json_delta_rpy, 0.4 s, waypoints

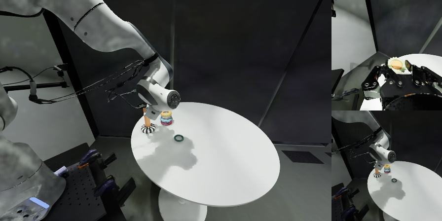R 544 75 196, 19 89 -42, 98 -21 -1, 62. Camera 187 -487 513, 60 63 -49, 72 -70 -2

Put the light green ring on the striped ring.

{"arm": {"position": {"x": 3.2, "y": 0.6, "z": -84.4}, "rotation": {"roll": 0.0, "pitch": -0.2, "yaw": -0.1}, "grip": 0.59}}
